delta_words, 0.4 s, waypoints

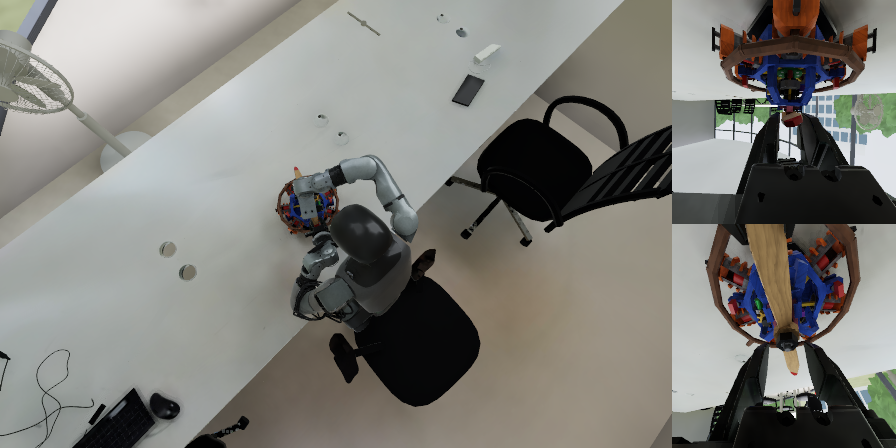R -109 1066 447, -6 96 26, -98 -1 -17, 38. L -77 1091 361, -29 50 81, -94 0 -34, 22. Camera 1235, -1 95 30, 100 1 0

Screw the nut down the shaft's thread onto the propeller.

R right 3 down 1 near 1 ccw 28 tipright 1 open 1 L right 0 tipaway 0 close 22
